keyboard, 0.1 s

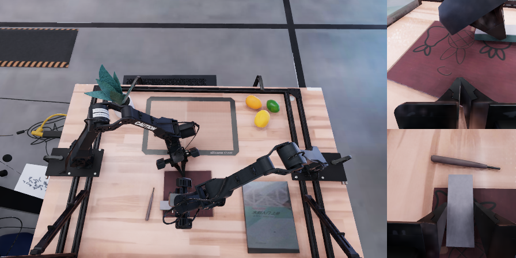R -74 971 140, -64 77 -1, -1 0 100, 33. L -38 984 264, 29 56 -78, -94 3 -33, 0. Camera 1001, 0 90 43, 100 -1 0

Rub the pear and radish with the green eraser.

R> d4 f1 x33
